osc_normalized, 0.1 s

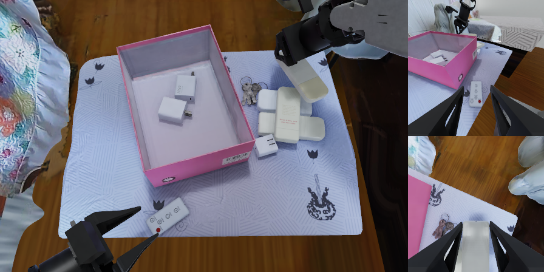R 697 -264 75, 45 14 -88, 29 -96 0, 53. L 379 72 90, 43 -83 -35, -89 -46 0, 50. Base. Camera 320 -25 551, 39 -5 -92, -16 -99 -1

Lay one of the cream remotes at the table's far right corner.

[-0.008, -0.060, -0.032, -0.011, 0.011, 0.101, 0.73, 0.000, 0.000, 0.000, 0.000, 0.000, 0.000, -0.15, 0.000, 0.000, 0.000]
